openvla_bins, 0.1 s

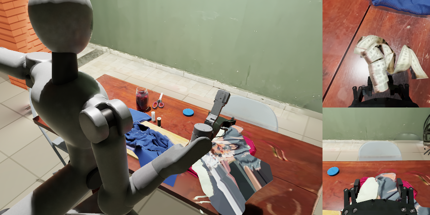R 247 38 1051, 47 -25 85, 87 30 -40, 70. L -453 -15 1471, 59 69 42, -11 59 -80, 30. Camera 891, 0 -81 -59

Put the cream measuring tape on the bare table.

128 128 128 128 128 128 255 128 131 130 128 129 127 1
